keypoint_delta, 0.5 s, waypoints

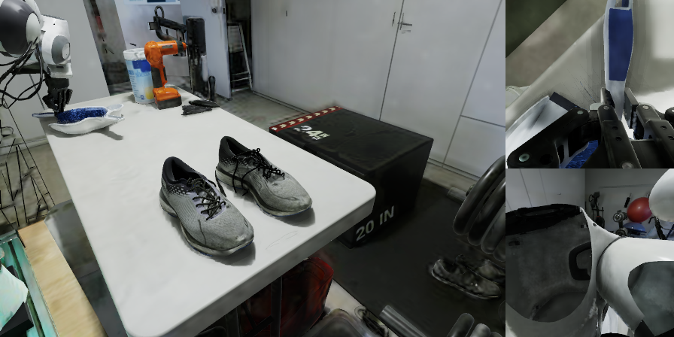R -749 408 1082, -29 96 0, 11 3 99, 16. Camera 436, -1 53 85, 100 3 0

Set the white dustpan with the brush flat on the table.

R500502500499498473504500525
